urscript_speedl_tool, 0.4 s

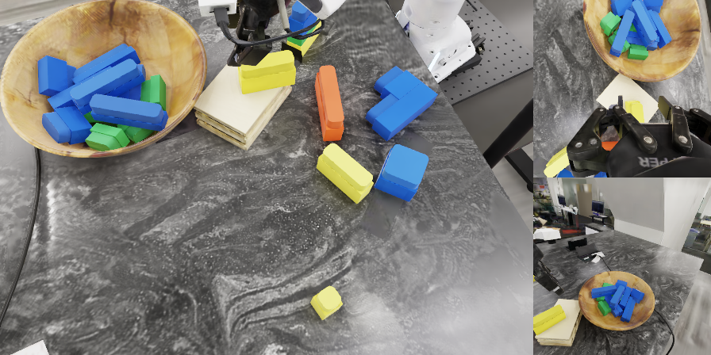R -50 494 476, -39 91 12, -13 -19 97, 62. Camera 685, 0 89 45, 100 0 0

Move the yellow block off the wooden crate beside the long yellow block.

speedl(in_tool([-0.077, 0.014, -0.001, 0.09, 0.03, -0.06]), a=5)
rq_move(76)
